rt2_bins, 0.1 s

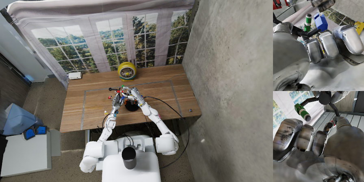R 488 52 382, 21 98 2, -73 17 -66, 13, tips -33 -154 235, -33 -176 236, -11 -149 138, 8 -150 135, 27 -154 126. L 513 84 334, 31 -47 83, 79 -36 -50, 26, tips -53 149 232, -52 184 232, -27 152 133, -6 155 129, 17 164 122. Camera -182 -35 1406, 55 -3 -84, -7 -100 -1

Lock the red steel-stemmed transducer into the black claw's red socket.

0 127 129 128 129 129 128 255 128 128 128 128 128 128 128 128 128 128 128 128 128 128 128 128 128 128 128 128 128 255 128 128 128 128 128 128 128 128 128 128 128 128 128 128 128
